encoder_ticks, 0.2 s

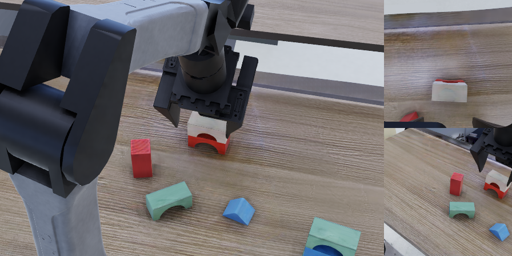R joints -15 95 66 -39 -5 -10, 327 -80 88, 39 -1 -92, -6 -100 -1, 74. Camera -249 -186 764, 64 13 -76, 20 -98 0
1877,3127,2800,1601,1989,1932,74

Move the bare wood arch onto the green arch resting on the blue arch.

1886,3149,2814,1642,2001,1957,74
